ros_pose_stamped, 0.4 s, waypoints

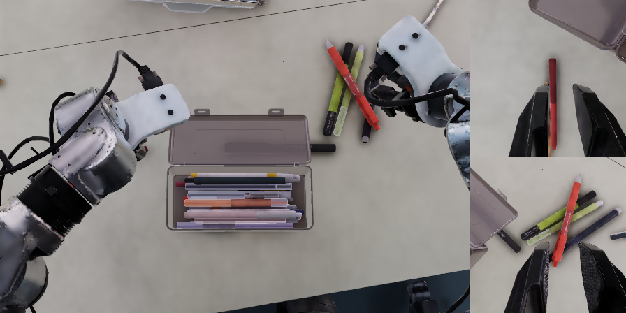R 352 -229 116, 45 33 -83, 56 -83 -2, 24. L 335 82 61, 5 -14 -99, -95 -32 -1, 19. Camera 142 -15 844, 20 -3 -98, -15 -99 0
right_pose: {position: {x: 0.3518, y: -0.2293, z: 0.1155}, orientation: {x: -0.916, y: -0.278, z: -0.275, w: 0.095}}
right_gripper: {position: 0.0236}
left_pose: {position: {x: 0.3352, y: 0.0820, z: 0.0612}, orientation: {x: 0.809, y: -0.583, z: 0.063, w: 0.041}}
left_gripper: {position: 0.0193}

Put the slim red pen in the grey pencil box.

right_pose: {position: {x: 0.3549, y: -0.2313, z: 0.1196}, orientation: {x: -0.915, y: -0.276, z: -0.279, w: 0.090}}
right_gripper: {position: 0.0233}
left_pose: {position: {x: 0.3420, y: 0.0910, z: 0.0558}, orientation: {x: 0.813, y: -0.576, z: 0.068, w: 0.050}}
left_gripper: {position: 0.0191}
